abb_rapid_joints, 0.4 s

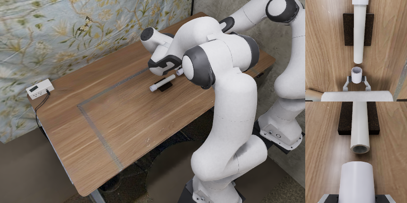R joints -35 48 39 -117 4 153 -53, 577 -140 33, -2 50 -87, 100 0 -2, 33. L joints -22 21 3 -115 -45 137 -31, 574 -2 195, 0 -50 -87, 100 1 -1, 78. Camera -57 622 1035, 45 -37 -81, -63 -78 0
T_ROB_R: MoveAbsJ [-34.5,47.5,39.4,-117.2,4.4,153.4,-53.0], vmax, fine, tool0;
T_ROB_R: g_MoveTo 33.1;
T_ROB_L: MoveAbsJ [-21.6,21.2,3.1,-114.7,-45.4,136.5,-30.6], vmax, fine, tool0;
T_ROB_L: g_MoveTo 78.0;

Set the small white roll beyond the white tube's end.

T_ROB_R: MoveAbsJ [-33.5,49.9,38.3,-115.4,3.4,155.0,-53.8], vmax, fine, tool0;
T_ROB_R: g_MoveTo 0.0;
T_ROB_L: MoveAbsJ [-21.5,19.7,3.3,-116.4,-45.2,136.3,-30.2], vmax, fine, tool0;
